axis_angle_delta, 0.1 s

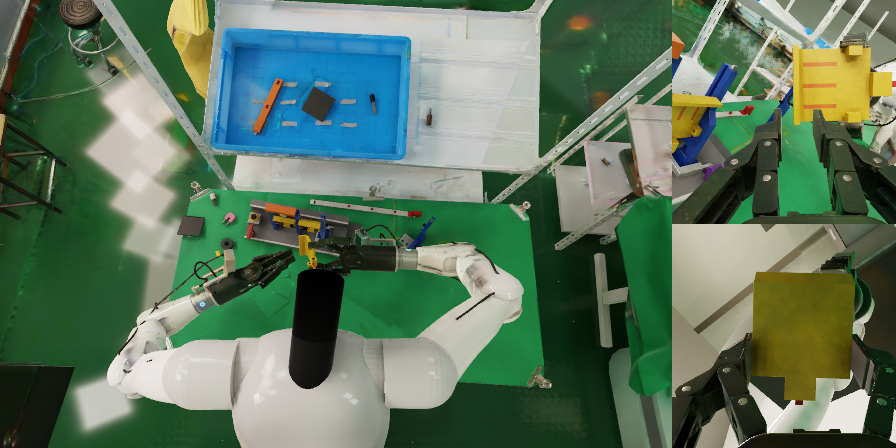R 291 21 261, 5 100 -1, -59 2 -81, 69. L 299 83 216, 45 -89 7, -75 -32 58, 24. Camera 40 -42 1347, 30 -1 -95, -1 -100 1

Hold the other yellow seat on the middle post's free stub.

right rotation: -0.79 -0.37 -0.49 0.1; gripper: 2.9
left position: 0.4 -0.7 0.0; rotation: -0.33 0.78 0.54 0.6; gripper: 2.5
